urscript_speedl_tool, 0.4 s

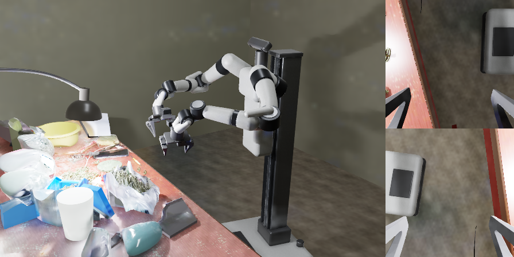R -140 714 1889, 22 87 -45, -90 0 -44, 89. L -76 717 1672, -11 93 36, 95 0 30, 89. Base. Camera 824, 0 34 94, 100 0 0

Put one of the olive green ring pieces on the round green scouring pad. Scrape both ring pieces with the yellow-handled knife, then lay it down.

speedl(in_tool([0.000, 0.000, 0.000, 0.00, 0.00, 0.00]), a=5) # right
rq_move(2) # right
speedl(in_tool([0.000, 0.000, 0.000, 0.00, 0.00, 0.00]), a=5) # left
rq_move(0) # left
set_base([0.048, 0.002, 0.000])
